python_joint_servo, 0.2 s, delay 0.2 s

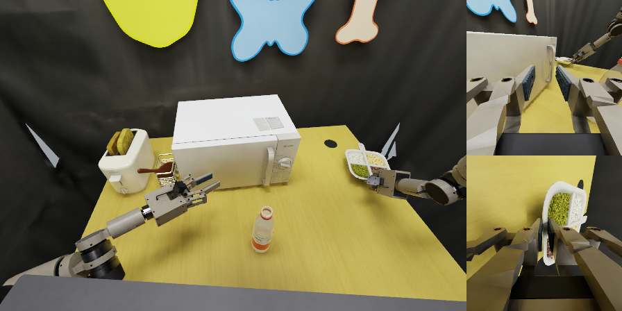R joints 9 83 72 81 -26 -30 -56, 576 -473 61, 69 -10 -72, 71 -11 69, 7. L joints -87 -70 156 -122 40 26 -45, 436 98 200, 64 -76 -11, -77 -64 0, 31. Base. Head 3 45. Camera 75 7 673, 70 5 -71, 6 -100 -2
right.servo_j([0.151, 1.455, 1.262, 1.410, -0.454, -0.518, -0.978])
right.gripper.move(0.007)
left.servo_j([-1.518, -1.213, 2.721, -2.132, 0.706, 0.455, -0.787])
left.gripper.move(0.031)
base.move(0.000, 0.000, 0.000)
head.move(0.055, 0.782)

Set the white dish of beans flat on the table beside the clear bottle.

right.servo_j([0.184, 1.427, 1.237, 1.522, -0.567, -0.640, -1.063])
right.gripper.move(0.000)
left.gripper.move(0.032)
